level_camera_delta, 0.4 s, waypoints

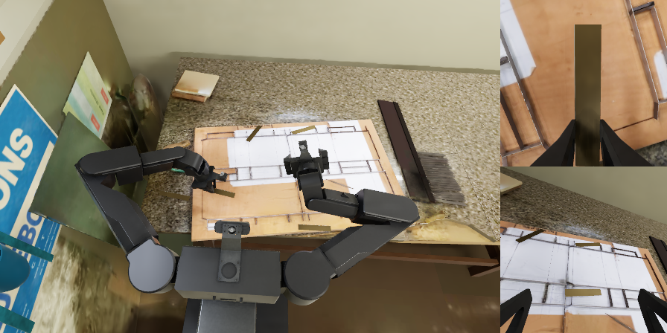R 212 795 596, 6 38 92, 96 -28 5, 99. L -131 994 562, 33 94 -8, -25 0 -97, 22. Camera 1088, 2 83 56, 100 -2 0

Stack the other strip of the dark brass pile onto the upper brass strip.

R500500500500500500499 L335520520501493499490
